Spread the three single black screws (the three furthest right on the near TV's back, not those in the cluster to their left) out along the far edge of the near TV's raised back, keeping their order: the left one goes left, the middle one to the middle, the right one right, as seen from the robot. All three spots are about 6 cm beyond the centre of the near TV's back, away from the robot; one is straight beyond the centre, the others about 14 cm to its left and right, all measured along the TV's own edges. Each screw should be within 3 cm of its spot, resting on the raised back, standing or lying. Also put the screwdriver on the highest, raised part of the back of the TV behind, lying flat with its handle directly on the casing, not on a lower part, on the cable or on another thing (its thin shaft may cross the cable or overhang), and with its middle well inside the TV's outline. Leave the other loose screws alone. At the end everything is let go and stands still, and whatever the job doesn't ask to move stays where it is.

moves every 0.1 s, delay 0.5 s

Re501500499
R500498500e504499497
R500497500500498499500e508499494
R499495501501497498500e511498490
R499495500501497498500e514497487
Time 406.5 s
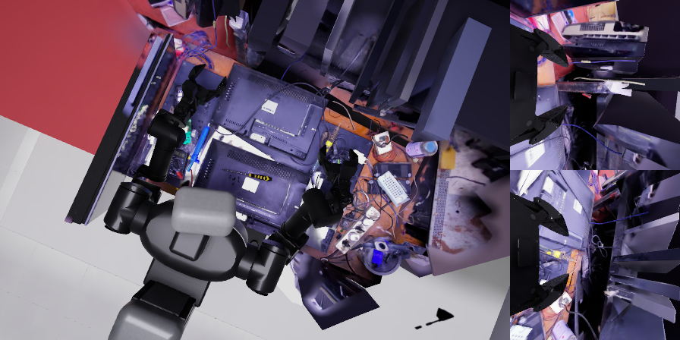C588 R582811289514557581599499484093e522807189 L461816369550530581585499448093e394808241

R498494498500496499500e518495486
R496493498499495499500e521493484
R494493498499494498500e523491482
R490494498499493498500e524490480
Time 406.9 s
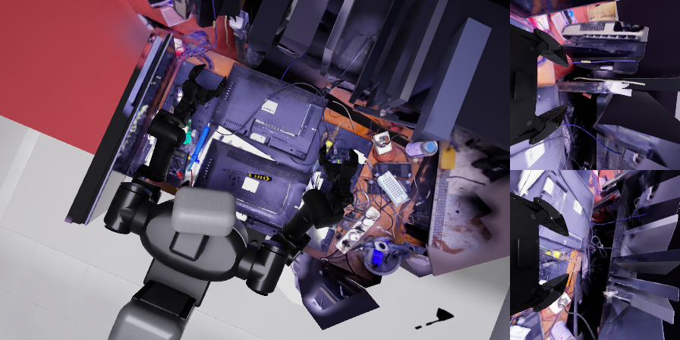C588 R582810290513556582599499486093e524806188 L461816369550530581585499448093e394808241

R487496496498493498500e525488479
R484497494496492498500e526485479
R480500493495491498500e527483480
R477502491495491498500e527481480
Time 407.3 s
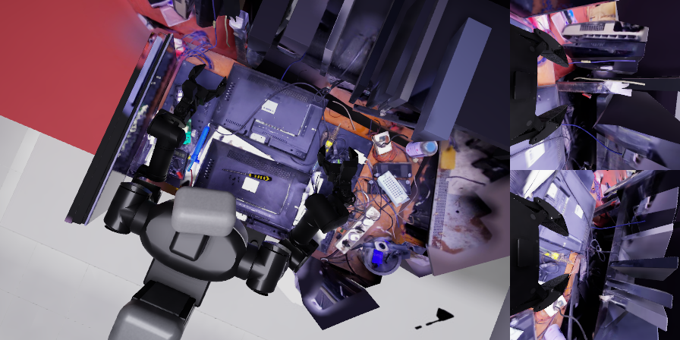C588 R579807290508556583600498492093e531804182 L461816369550530581585499448093e394808241

R474505487493490499500e526479480
R473506484492490499500e527476483
R471507482492490499500e526475484
R470510478491490499500e524474486
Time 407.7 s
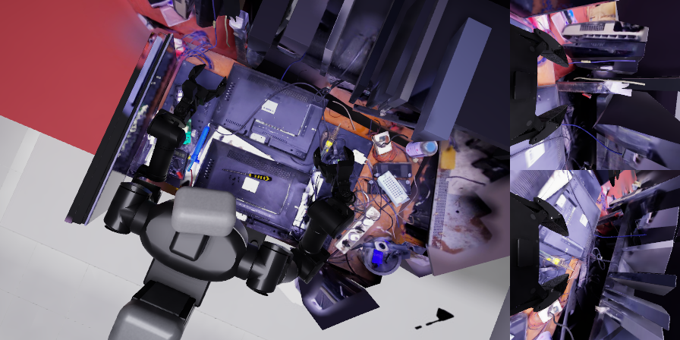C588 R573806289499559581600496504093e542799174 L461816369550530581585499448093e394808241

R471512475490490498500e523474488
R472512473489490498500e521474491
R473512472489491499500e520475493
R475511472490492499500e517476494
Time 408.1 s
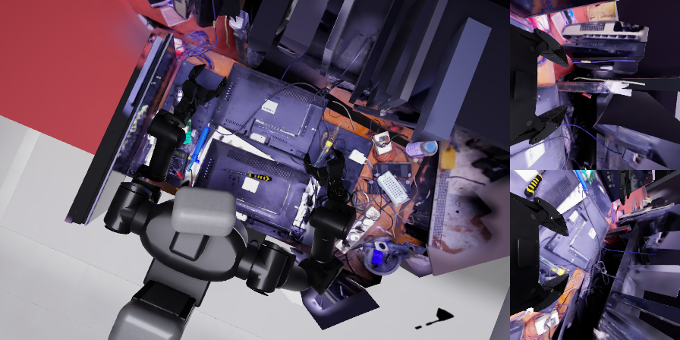C588 R561808284488566574598496519093e552790167 L461816369550530581585499448093e394808241

R478510471490492499500e514477494
R482509472491493499500e512479495
R486507476493494498500e510482496
R489506479494495499500e508486498
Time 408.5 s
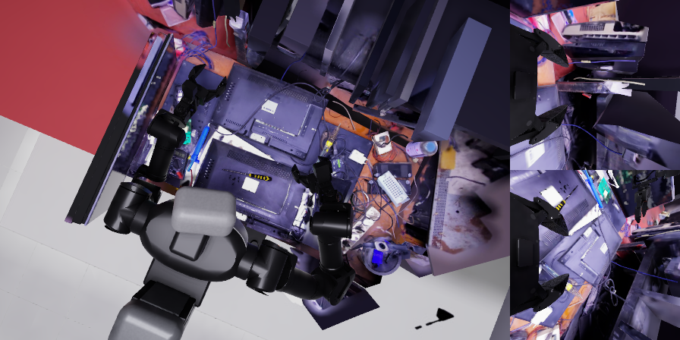C588 R548813274479576561594499533093e561780162 L461816369550530581585499448093e394808241

R492504484495496499500e506490499
R495503490497498499500e504494500
R498501497e502497500
hold
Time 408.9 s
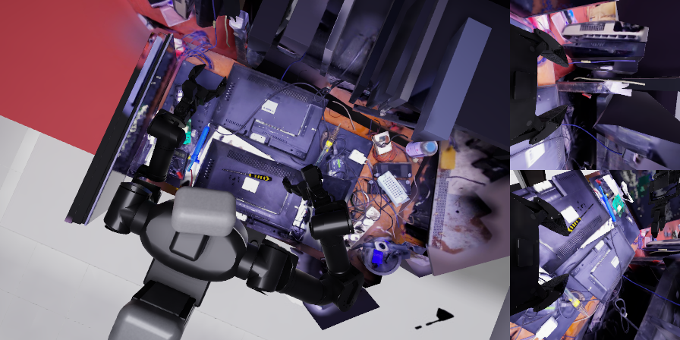C588 R539817263474584548590504543093e567771160 L461816369550530581585499448093e394808241

hold
hold
hold
R495502500498497499460
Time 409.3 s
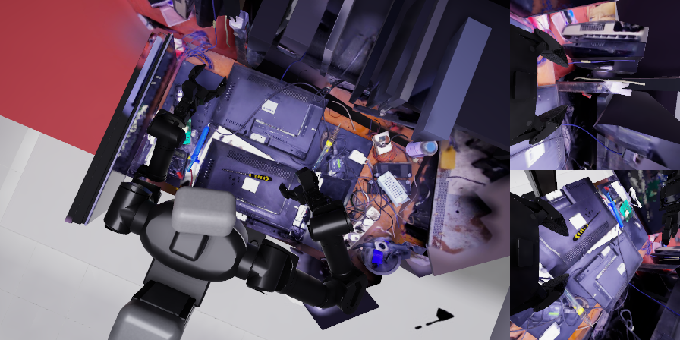C588 R536819257473586542589505546093e569767159 L461816369550530581585499448093e394808241

R491504500497494498460
R486507501495489496460e522473524
R482509500493485495471e524470536
R483511499492484493485
R481510502494484493493
